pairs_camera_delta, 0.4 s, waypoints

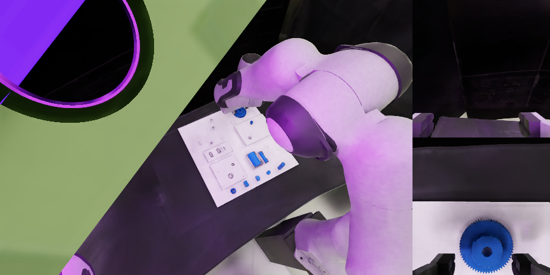R 157 -131 936, 1 48 88, 89 -40 21, 53. L -303 43 337, -48 -37 79, 83 -48 28, 78. Camera 813, 0 -46 -89

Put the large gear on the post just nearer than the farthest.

R: position x=+0 y=-11 z=-1 rotation rx=+0.9 ry=-0.2 rz=+0.3 grip=+1 | L: position x=+0 y=+0 z=+0 rotation rx=+0.1 ry=+0.0 rz=+0.0
